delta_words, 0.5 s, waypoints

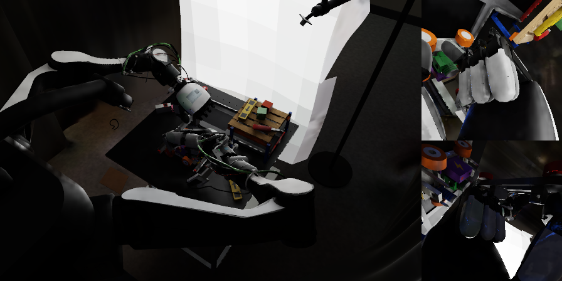R -103 737 634, -82 -31 49, -18 -67 -72, 74, tips 33 119 72, 36 21 79, 23 74 6, 39 72 -7, 54 70 -19. L -73 841 784, -28 87 -41, 82 0 -57, 13, tips 36 -93 72, 35 -53 74, 19 -74 13, 34 -73 -1, 49 -73 -14. Camera 899, 0 77 64, 100 0 0

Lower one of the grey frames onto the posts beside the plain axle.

R right 44 down 10 near 19 tipnear 1 cw 17 tipleft 7 close 43t500500500i500500500 L right 8 up 23 near 10 tipnear 1 ccw 3 tipright 3 open 8t500499500i500501500l500500500
